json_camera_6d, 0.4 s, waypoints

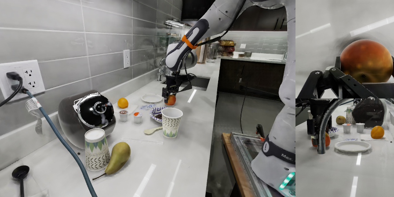R 143 14 927, -2 92 39, -71 26 -66, 77. Camera 401, 3 -92 -40
{"arm": {"position": [0.143, 0.014, 0.927], "rotation": [0.706, 0.293, -0.645, -0.708, 0.261, -0.656], "gripper": 0.077}}

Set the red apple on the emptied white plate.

{"arm": {"position": [0.085, -0.032, 0.941], "rotation": [0.706, 0.296, -0.643, -0.707, 0.257, -0.659], "gripper": 0.037}}
